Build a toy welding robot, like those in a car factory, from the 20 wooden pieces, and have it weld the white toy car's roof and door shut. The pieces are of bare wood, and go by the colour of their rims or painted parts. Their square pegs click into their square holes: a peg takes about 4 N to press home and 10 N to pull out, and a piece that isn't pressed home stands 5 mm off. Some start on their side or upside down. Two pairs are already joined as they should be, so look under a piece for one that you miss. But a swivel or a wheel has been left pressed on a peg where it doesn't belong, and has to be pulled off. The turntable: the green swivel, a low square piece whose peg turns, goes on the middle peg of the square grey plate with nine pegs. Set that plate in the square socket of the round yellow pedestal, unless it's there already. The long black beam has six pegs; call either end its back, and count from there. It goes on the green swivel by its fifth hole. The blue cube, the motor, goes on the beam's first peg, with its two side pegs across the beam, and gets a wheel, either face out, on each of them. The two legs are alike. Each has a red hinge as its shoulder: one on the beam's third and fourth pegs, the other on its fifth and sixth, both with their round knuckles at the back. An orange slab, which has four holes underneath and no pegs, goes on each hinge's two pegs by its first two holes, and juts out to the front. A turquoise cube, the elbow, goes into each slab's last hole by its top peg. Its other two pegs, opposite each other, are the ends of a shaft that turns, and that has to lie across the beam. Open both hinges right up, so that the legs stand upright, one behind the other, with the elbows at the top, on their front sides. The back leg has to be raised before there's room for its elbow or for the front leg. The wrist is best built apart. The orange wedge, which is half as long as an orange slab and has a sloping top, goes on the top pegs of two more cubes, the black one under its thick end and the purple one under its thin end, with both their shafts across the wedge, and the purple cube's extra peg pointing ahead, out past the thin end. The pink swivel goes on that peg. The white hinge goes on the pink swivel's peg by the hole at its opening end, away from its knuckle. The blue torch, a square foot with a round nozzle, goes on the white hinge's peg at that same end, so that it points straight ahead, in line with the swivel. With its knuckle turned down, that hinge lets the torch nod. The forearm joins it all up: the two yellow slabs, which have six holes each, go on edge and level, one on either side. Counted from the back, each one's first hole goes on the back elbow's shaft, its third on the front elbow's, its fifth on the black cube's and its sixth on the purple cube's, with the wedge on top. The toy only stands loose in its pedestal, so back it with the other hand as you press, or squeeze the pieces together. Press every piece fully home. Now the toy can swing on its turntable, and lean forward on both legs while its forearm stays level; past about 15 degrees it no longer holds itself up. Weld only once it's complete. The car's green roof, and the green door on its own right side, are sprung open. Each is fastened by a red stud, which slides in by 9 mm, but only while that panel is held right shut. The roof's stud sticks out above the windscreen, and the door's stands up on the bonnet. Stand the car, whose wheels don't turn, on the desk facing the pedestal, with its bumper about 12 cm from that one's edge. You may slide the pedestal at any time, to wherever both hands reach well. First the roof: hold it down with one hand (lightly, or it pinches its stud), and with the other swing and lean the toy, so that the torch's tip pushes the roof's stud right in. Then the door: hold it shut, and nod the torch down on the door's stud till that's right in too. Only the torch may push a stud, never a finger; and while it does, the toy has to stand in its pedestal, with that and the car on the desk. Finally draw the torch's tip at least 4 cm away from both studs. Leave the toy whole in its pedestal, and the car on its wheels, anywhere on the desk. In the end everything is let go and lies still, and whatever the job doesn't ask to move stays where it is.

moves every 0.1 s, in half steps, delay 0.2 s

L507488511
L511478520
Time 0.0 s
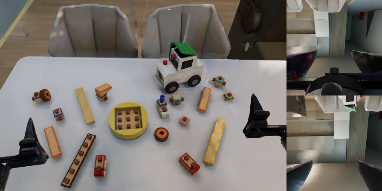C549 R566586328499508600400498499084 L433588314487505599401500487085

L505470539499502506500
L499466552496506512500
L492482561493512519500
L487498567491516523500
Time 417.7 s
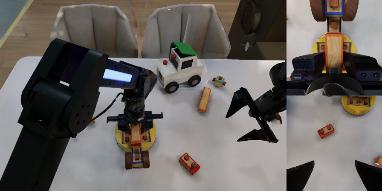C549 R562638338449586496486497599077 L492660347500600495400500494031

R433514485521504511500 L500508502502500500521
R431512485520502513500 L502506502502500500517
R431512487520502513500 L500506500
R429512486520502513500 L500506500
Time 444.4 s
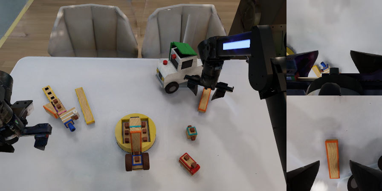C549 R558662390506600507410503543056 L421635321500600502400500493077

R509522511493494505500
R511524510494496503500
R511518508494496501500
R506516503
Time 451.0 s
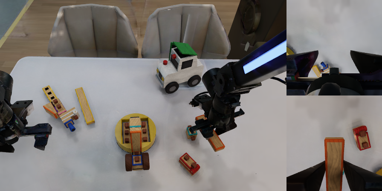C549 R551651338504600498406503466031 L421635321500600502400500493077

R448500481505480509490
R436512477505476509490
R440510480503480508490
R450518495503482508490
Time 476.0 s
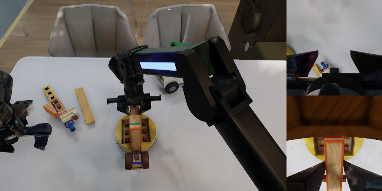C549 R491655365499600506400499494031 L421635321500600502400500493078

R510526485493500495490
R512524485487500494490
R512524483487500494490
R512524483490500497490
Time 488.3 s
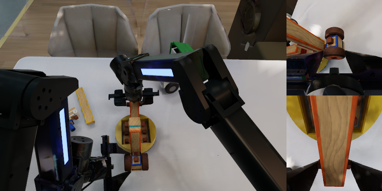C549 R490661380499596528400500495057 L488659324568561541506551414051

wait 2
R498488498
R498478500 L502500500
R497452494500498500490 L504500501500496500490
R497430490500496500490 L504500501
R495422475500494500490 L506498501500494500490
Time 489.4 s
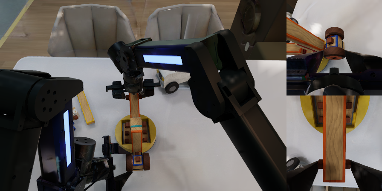C549 R490647377498596527400500493057 L489659324567561542507551414051

R497462461
R499472460 L504498501
R502476454500498500490 L502498500502496500490
R502474452 L502498500
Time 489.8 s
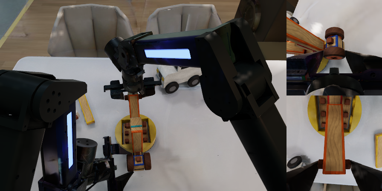C549 R490639371497596527401500489057 L490659324566561543510551414051

R501484460498496500490 L502498500500496500490
R501490464
R500492468
R500494472 L500500500
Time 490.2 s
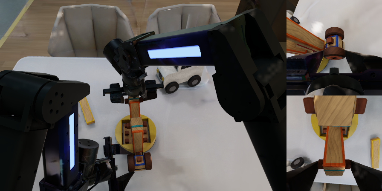C549 R491635363496596527401500488057 L490659324566561544511551415051

R501496476
R500498482
R500498484
R500498482
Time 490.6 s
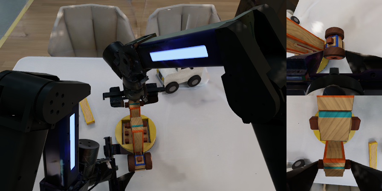C549 R491634359496596526401499487057 L491659324565561545511551415051

R500500482
R500500486
R500500488
R499500490
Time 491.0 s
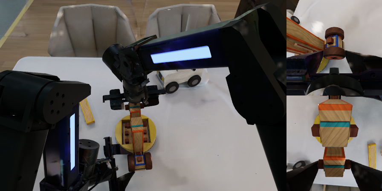C549 R492633356496596526401499487057 L491659324565561545512551415051

R499500492
R499500492
R499500492
R499500494
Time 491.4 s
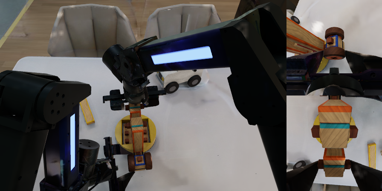C549 R492633356496596527401499488057 L491659324565561545512551415051

R499500494
R499500494
R499500496
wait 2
R500502498498498500521 L502498500500498500521
R500502498498498500521 L500498500500498500521
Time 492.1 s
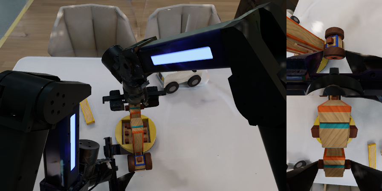C549 R492633355496596527401500488057 L491659324565561545511551414051

R500500500500500500517 L500498502502500500518
R502498514506502501500
R502498516506502499500 L501502496
R502498512 L501502496
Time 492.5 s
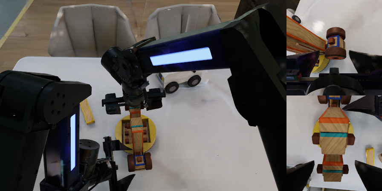C549 R491634353496597523401499486077 L490659324565561546513551415071

R503498508 L501502496
R502484502 L489492488
R501470496 L480484483
R518454488 L459476492498498500500
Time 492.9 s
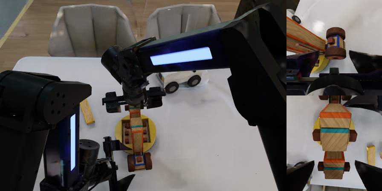C549 R492633354497597525401500487077 L490658324565561546512551415072

R532442484 L439476504496498501500
R526462489 L457486502
R538480489496500499500 L459496507492498501500
R556486485 L450496515488494500500
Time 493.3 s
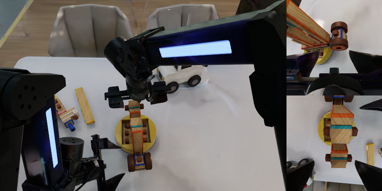C549 R495625353496596526401500487077 L482654324563562547514551415072

R568476487 L432494527488490502500
R566480489 L434496525486492502500
R564490488498498502500 L436498526484492500500
R564494490 L436498526484492500500
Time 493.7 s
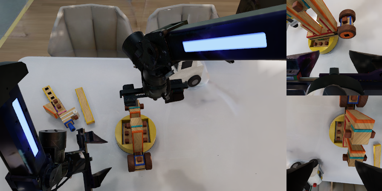C549 R506622351498597525401501488077 L471653328560565547519545413072

R566498491 L438500528484492500500
R566500491 L437500530484492498500
R564504492 L437500530484492496500
R564506492 L437500530484490496507
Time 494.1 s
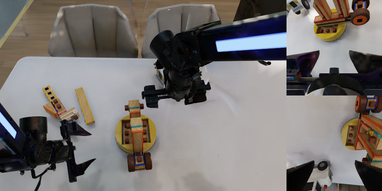C549 R519622349498597524401501488077 L459652334557569545524539411072

R564508492 L439502530484490496507
R561510494 L441502530485490494500
R561512494 L441502532487490492500
R561514494 L441502532487490492500
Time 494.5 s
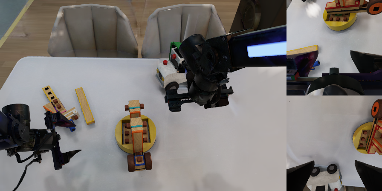C549 R534624347498597523401501489077 L445652342554572543532530410078

R561514494 L441502534485490492500
R559516496 L443502535485488492506
R559518496 L443502535487488490506
R559520496 L443504535487488490500
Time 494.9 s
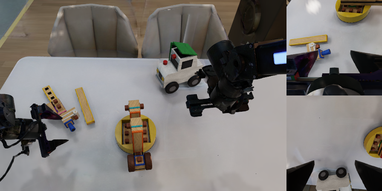C549 R548628346498597523401501489077 L432652350554573542540523411079

R557520498504496503500 L443504537487486488500
R555520497506496501500 L444504539485486488500
R551518497506496503500 L446506539486486486500
R538510499506496503500 L448508539488486486500
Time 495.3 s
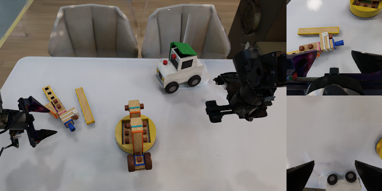C549 R560632344498597523401501489077 L422653358553573543546517413083

R524504501504494503500 L453510538488486486500
R514502500501496504500 L459510535490486487500
R506502499 L473506523491490489500
L483510520491492491500
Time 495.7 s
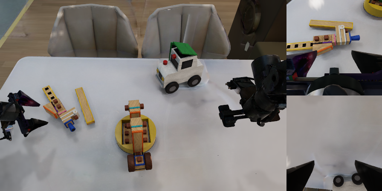C549 R569635344499597525401502488077 L409655368554572543555508417083

R494500501 L489514523493494493500
R494500501 L491514521495496493500
R492500501 L494512515497496494500
R494498501 L497508510497498496500
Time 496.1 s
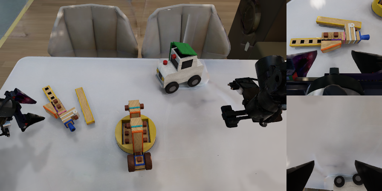C549 R570635343498597525401501488077 L405657372555572544559504419083

L503510508
L509512507
L509514505
L511512508
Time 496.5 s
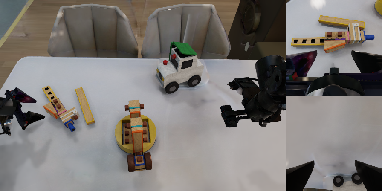C549 R570635344497597525401500488077 L404658375555571544560503420083

L509510509
L505508507
L503504504
hold
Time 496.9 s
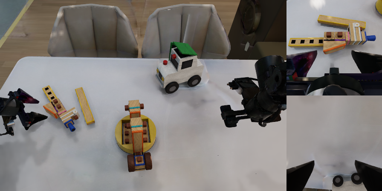C549 R570635344497597525401500487077 L405660376555571543560502420083

hold
hold
hold
hold
hold
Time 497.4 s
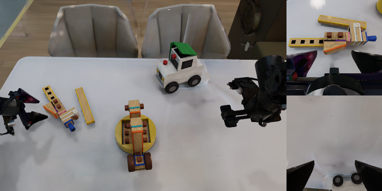C549 R570635343497597525401500487077 L405660376555571544560502420083

hold
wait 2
L508512503
L513522508
L511518508
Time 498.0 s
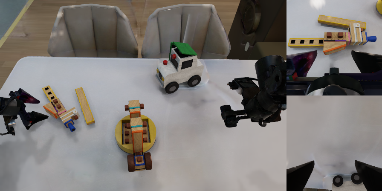C549 R570635343497597525401500487077 L406661376556571543560501420083

L509514511
L506512513502498500500
L509514511
L509514509
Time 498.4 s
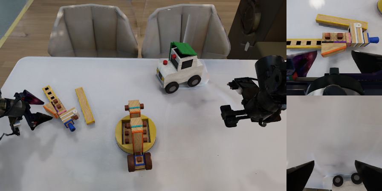C549 R570635343497597525401500487077 L408664377556571543560501420083

L507510509
L505510509
L507510509
L505510509
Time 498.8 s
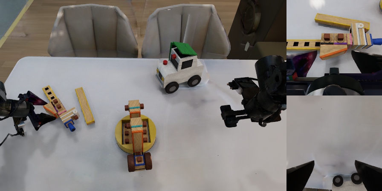C549 R570635343497597525401500487077 L410667379556571543561500420083

L501504506500500500460
L497500504500500500460
L498500500500500500460
L500500500502500500460
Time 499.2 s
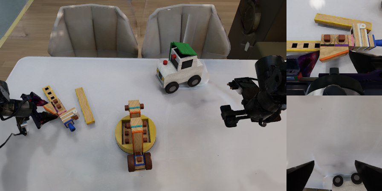C549 R570635343497597525401500487077 L411668380556571543560500420067

L500500500502500500460
L498500500502500500460
hold
hold
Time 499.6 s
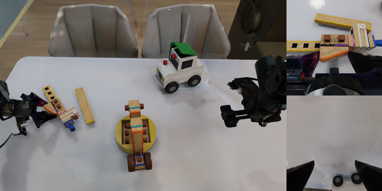C549 R570635343497597525401500487077 L411668380556570543561500420063

hold
hold
L500482500
L502466498
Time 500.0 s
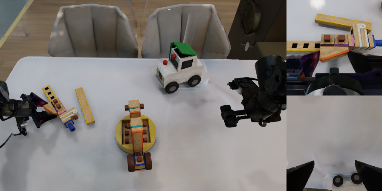C549 R570635343497597525401500487077 L411668380556570543561501420063

L512450498506504501490
L524440499512510502490
L528446500521520507490
L528454500529528512490
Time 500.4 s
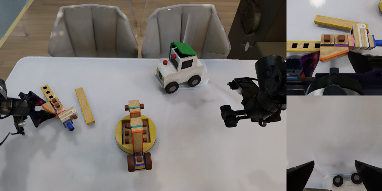C549 R570635343497597525401500487077 L412664378555572543560502420063

L529460498533532512490
L528458500535532513490
L532454500535532511490
L536452501537534513490
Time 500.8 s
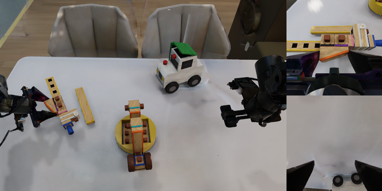C549 R570635343497597525401500487077 L416658376555571543549515414063

L536452499537534513490
L536452499537534513490
L534456501537532511490
L532458500537532511490
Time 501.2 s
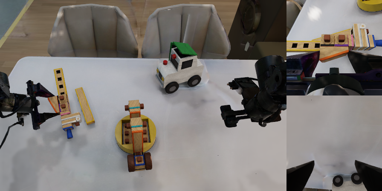C549 R570635343497597525401500487077 L422652374557569545526537411063

L534458499537534511490
L536454499539534513490
L538452499539532513490
L538452499539532511490
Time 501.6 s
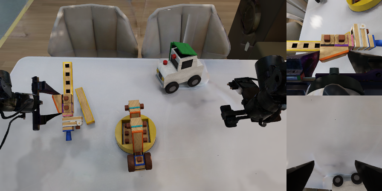C549 R570635343497597525401500487077 L427648372559566546509552415063

R486492500500498502500 L534456499539532511490
R471484502499498504500 L533460498539532513490
R455472504500496516500 L534458499539532513490
R449466505501496526500 L538454499541534512490
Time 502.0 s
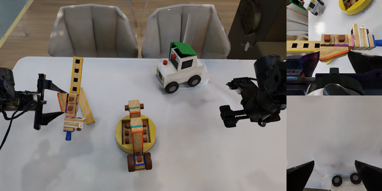C549 R568634343496597525401499486077 L433642369561563548486568428063

R443462502500492532500 L541452497541534512490
R439462502499492534500 L541452495541532512490
R435458503499490536495 L537454497541532512490
R433456503499490536495 L534456499541532512490
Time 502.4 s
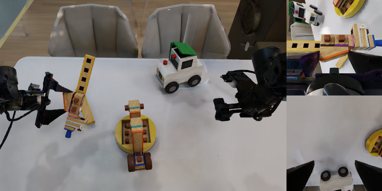C549 R560629344482595525402487483077 L438638367563561548469577444063

R431454503499490538490 L535456497541532512490
R431454503499490538493 L539456495543532512490
R433454503499492536490 L541454495543532512490
R435456503499492536493 L541452495543532512490
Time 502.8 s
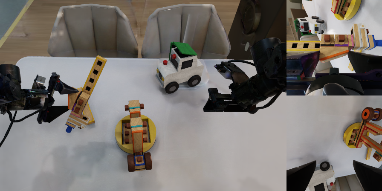C549 R546621345457588522411462476068 L445633365566557548451582470063

R437456504499490536491 L537454495543530512490
R437458504499490536494 L535456497543530510490
R437460502499490536491 L537456495543530510490
R437460504499490536494 L539454493543532512490
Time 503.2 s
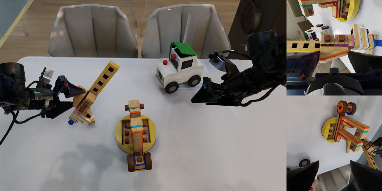C549 R534613345437576519423444471057 L451628362569554549440580496063

R436460508501490536500 L543452494543532512490
R434460507501490536500 L542452491543530510490
R430460509501490536500 L542454491543530510490
R426460508501490538500 L537454493545530510490
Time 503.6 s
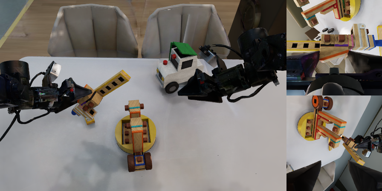C549 R523606345421560514439428467050 L457624360572550548434572522063

R453474508501494524500 L527464498532522504490
R459484507499496520500 L527464496532522504490
R451492508499496520500 L531462492537524507490
R447498505500496514500 L542454489543528508490
